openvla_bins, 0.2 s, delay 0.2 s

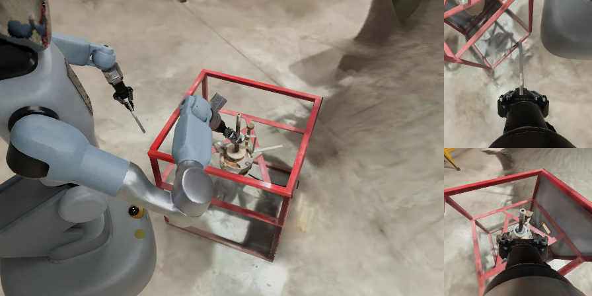R 44 -48 1354, 43 24 87, 67 56 -49, 84. L -426 -179 1660, 22 67 71, -87 46 -17, 11. Camera 1469, 0 -65 -76

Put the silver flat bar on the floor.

128 129 130 128 126 130 205 133 137 136 128 128 128 0
